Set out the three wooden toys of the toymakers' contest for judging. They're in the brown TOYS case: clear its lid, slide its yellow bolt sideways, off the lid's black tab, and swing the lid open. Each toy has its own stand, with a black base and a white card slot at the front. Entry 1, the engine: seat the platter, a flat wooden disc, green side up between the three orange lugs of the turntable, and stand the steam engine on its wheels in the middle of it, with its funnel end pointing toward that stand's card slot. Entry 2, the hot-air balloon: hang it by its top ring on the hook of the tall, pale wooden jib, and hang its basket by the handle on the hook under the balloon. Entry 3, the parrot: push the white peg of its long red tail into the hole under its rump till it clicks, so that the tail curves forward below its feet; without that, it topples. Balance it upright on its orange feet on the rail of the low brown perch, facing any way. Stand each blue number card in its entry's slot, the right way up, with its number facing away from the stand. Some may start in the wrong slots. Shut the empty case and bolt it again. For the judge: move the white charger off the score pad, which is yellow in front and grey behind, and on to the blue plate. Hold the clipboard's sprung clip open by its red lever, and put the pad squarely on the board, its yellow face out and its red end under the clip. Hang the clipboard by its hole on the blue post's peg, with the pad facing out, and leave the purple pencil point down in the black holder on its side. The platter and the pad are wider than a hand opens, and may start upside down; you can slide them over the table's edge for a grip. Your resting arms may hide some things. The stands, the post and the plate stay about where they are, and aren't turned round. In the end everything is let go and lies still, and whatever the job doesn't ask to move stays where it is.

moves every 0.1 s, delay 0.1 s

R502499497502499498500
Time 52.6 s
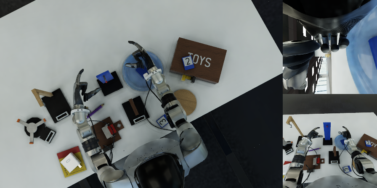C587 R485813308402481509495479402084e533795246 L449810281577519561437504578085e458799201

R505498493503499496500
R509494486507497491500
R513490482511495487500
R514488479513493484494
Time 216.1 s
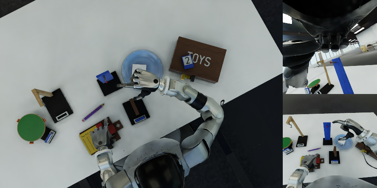C587 R486776270422553466562564455080e564785250 L464829230524596514465495594079e472793158

L500503501
hold
hold
hold
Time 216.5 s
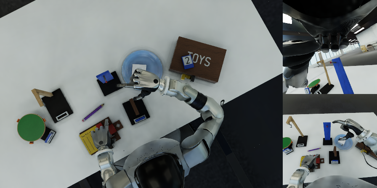C587 R486776270422553466562564455080e564785250 L464830230523596514465495594074e473793158

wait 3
L500501499500500500460
L500501499500500500460
L499502498499500499460
L500502498499500499460
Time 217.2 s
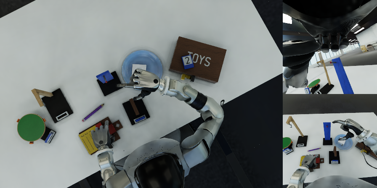C587 R486776270422553466562564455080e564785250 L464830231523596515466493594058e472793159

L499502498499500499460
L499500498
L499498498
L499491498
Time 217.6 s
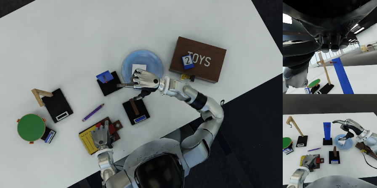C587 R486776270422553466562564455080e564785250 L464830231523596515466493594058e472793159

L499484498
L500475499
L500470501
L500474501
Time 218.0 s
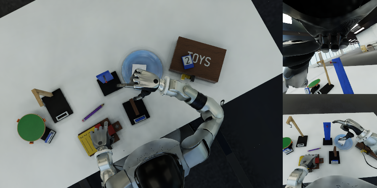C587 R486776270422553466562564455080e564785250 L464825230523596513465496594058e472793158

L500480501
L500488501
L500493501
L499496501
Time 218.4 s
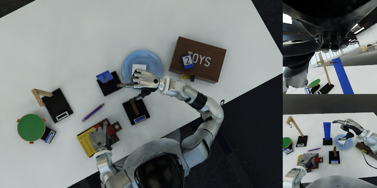C587 R486776270422553466562564455080e564785250 L464820229524596513465496593058e472793158

L500496501
L500496501e503502501
L500496501
L500497501
hold
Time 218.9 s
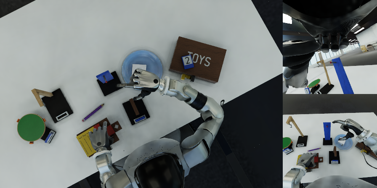C587 R486776270422553466562564455080e564785250 L464819230523596514465495594058e472793158

hold
hold
hold
hold
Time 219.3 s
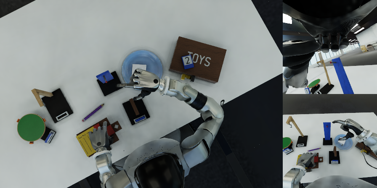C587 R486776270422553466562564455080e565785250 L464819230523596514465494594058e472793158

R507498503499501501500 L498496504501502499490
R514496506498502501500 L495491507503504499490
R526492512496503504494 L491484513507506497490
R533489515495503505494 L488480516509508496490
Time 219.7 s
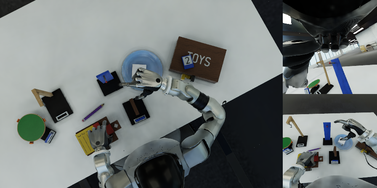C587 R489776271421552467561564453080e566785249 L463817231525596516468493595058e469793159

R533489515495503506500 L488480517509507495490
R533488515494504507495 L487479517509507495490
R535488516493505508495 L487476518510507494490
R538487518492505508500 L486474519511508495490
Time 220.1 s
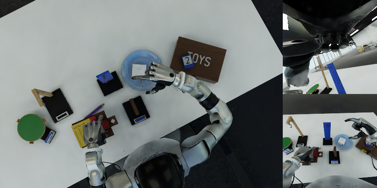C587 R501773276417544467555564446074e572782246 L460810237532592523477484596058e461792163

R538487518492506509500 L487471519511507494490
R539487519491506510500 L487468520512507494490
R537489517491506509495 L488468519512506494490e484501521
R535489517491507510491 L490467519511505494490e486501522
